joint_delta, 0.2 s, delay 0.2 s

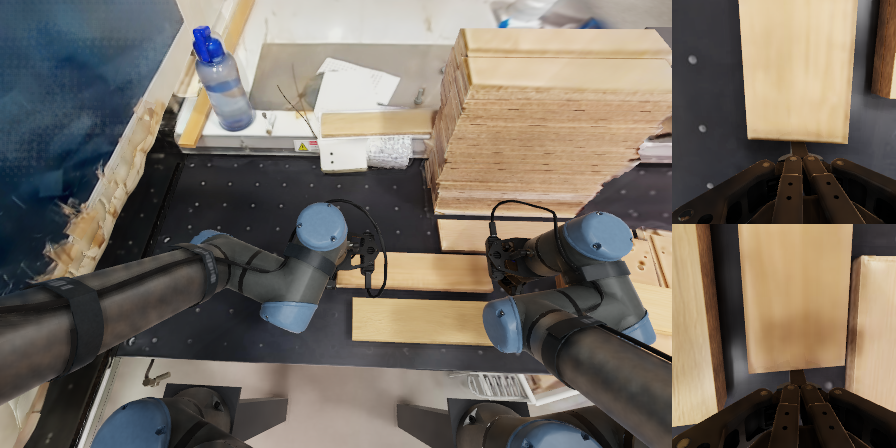R joints -78 -83 -150 -28 91 -79, 349 -359 32, 16 5 -99, 99 0 16, 0. L joints -111 -95 -137 -29 92 67, 346 35 37, 16 -3 -99, -99 -1 -15, 0. Camera 78 4 742, 48 4 -87, 5 -100 -1

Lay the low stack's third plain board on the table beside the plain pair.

R506495497510503504499 L501498497509495502500
